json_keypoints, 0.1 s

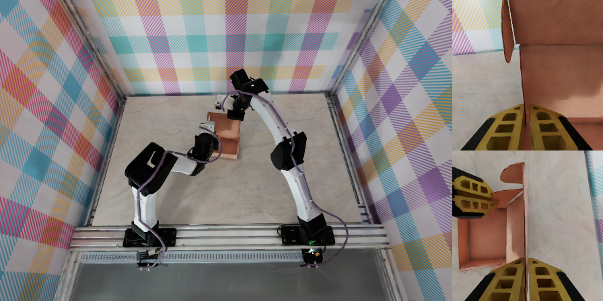R 478 -17 169, 24 37 -89, 97 -15 20, 1. L 446 76 91, 93 -13 -33, -15 -99 -2, 3. Camera -162 0 963, 50 0 -86, -1 -100 -1
{"right": {"points": [448.6, -61.9, 276.8, 467.8, -15.4, 167.4, 488.0, -18.5, 171.6]}, "left": {"points": [334.2, 92.5, 130.4, 444.6, 64.9, 90.7, 448.1, 87.9, 91.1]}}

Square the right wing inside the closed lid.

{"right": {"points": [448.6, -61.9, 276.8, 468.3, -15.5, 167.4, 487.6, -18.4, 171.4]}, "left": {"points": [334.3, 91.7, 130.5, 443.5, 56.4, 90.5, 449.2, 94.3, 91.2]}}
